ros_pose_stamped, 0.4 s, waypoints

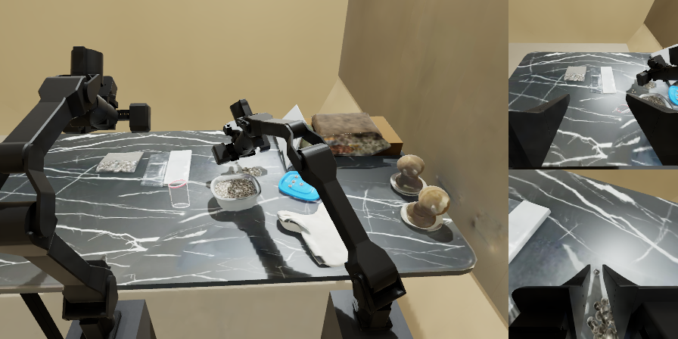R 584 0 32, 57 27 -78, 43 -90 0, 17. L 350 276 278, 75 1 -66, 0 -100 -1, 86. Camera -415 -13 675, 82 -4 -57, -5 -100 0
right_pose: {position: {x: 0.5839, y: -0.0002, z: 0.0324}, orientation: {x: -0.920, y: -0.209, z: -0.325, w: 0.074}}
right_gripper: {position: 0.0175}
left_pose: {position: {x: 0.3496, y: 0.2762, z: 0.2777}, orientation: {x: -0.910, y: 0.001, z: -0.415, w: 0.005}}
left_gripper: {position: 0.0860}

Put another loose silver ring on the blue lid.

right_pose: {position: {x: 0.5825, y: -0.0011, z: 0.0125}, orientation: {x: -0.919, y: -0.209, z: -0.327, w: 0.075}}
right_gripper: {position: 0.0189}
left_pose: {position: {x: 0.3496, y: 0.2764, z: 0.2779}, orientation: {x: -0.910, y: 0.001, z: -0.415, w: 0.005}}
